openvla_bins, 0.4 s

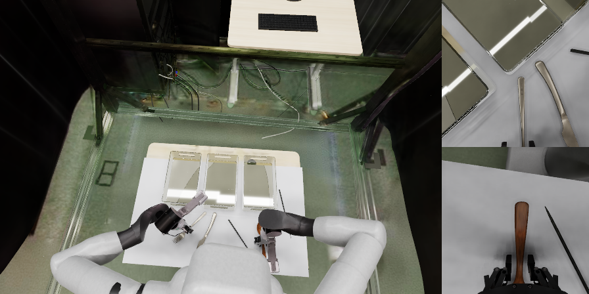R 188 428 1214, 0 58 81, -100 5 -3, 23. L -154 340 1205, 13 31 94, 71 63 -31, 32. Camera 1292, 1 -46 -89

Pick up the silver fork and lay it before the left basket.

129 121 115 128 128 128 117 128 132 129 128 128 128 114
